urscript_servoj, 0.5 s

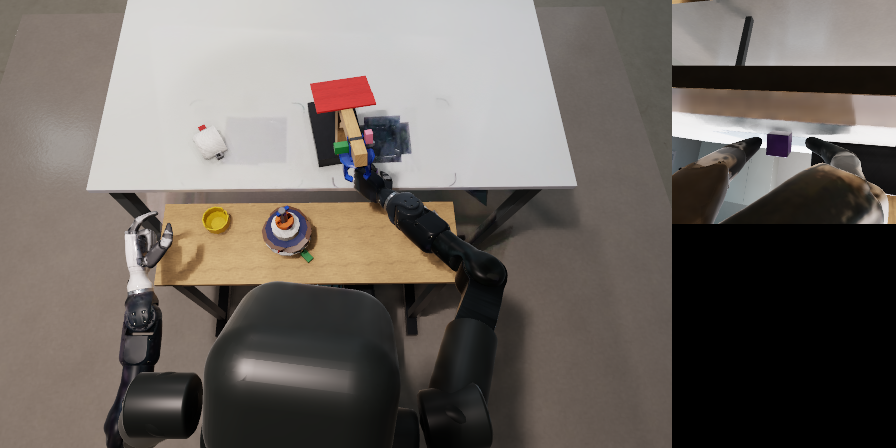R joints -53 -27 69 31 -101 -3 -5, 601 -118 11, 84 -19 -51, 15 98 -12, 35, tips -1 86 169, 6 141 174, -6 102 117, -26 105 118, -44 107 116. L joints 10 30 8 -10 -23 -7 11, 384 370 143, 78 -59 22, 57 81 15, 31, tips -6 79 181, -5 133 185, 9 98 122, 27 101 123, 45 104 119. Camera 12 -37 1085, 37 1 -93, 4 -100 0
servoj([-0.9326, -0.4722, 1.2012, 0.5373, -1.7581, -0.0555, -0.0869]) # right
rq_move(160) # right
set_thumb([-0.001, 0.086, 0.169]) # right
set_index([0.006, 0.141, 0.174]) # right
set_middle([-0.006, 0.102, 0.117]) # right
set_ring([-0.026, 0.105, 0.118]) # right
set_little([-0.044, 0.107, 0.116]) # right
servoj([0.1816, 0.5184, 0.1442, -0.1792, -0.4050, -0.1308, 0.1947]) # left
rq_move(169) # left
set_thumb([-0.006, 0.079, 0.181]) # left
set_index([-0.005, 0.133, 0.185]) # left
set_middle([0.009, 0.098, 0.122]) # left
set_ring([0.027, 0.101, 0.123]) # left
set_little([0.045, 0.104, 0.119]) # left

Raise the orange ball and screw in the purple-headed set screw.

servoj([-0.9297, -0.4728, 1.2020, 0.5373, -1.7614, -0.0423, -0.0917]) # right
rq_move(255) # right
set_thumb([-0.001, 0.093, 0.167]) # right
set_index([0.006, 0.134, 0.172]) # right
rq_move(152) # left
set_thumb([-0.006, 0.080, 0.181]) # left
